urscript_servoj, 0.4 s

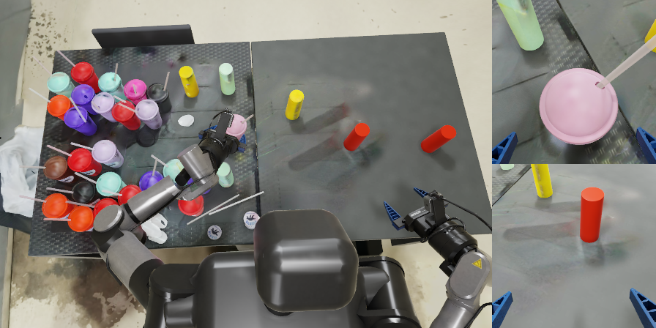R joints 34 -27 -55 -124 83 -73 39, 245 -412 228, 76 31 -57, 38 -93 -1, 101. L joints -43 48 -47 -108 -154 -55 -135, 511 108 152, 69 -26 -67, -36 -93 0, 97. Camera 54 51 1243, 30 0 -95, -4 -100 -1
servoj([0.5927, -0.4784, -0.9576, -2.1702, 1.4512, -1.2670, 0.6736]) # right
rq_move(0) # right
servoj([-0.7444, 0.8415, -0.8179, -1.8800, -2.6910, -0.9568, -2.3618]) # left
rq_move(11) # left

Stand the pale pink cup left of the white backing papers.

servoj([-0.7738, 0.7427, -0.8259, -1.7139, -2.7028, -0.8941, -2.2994]) # left
rq_move(8) # left
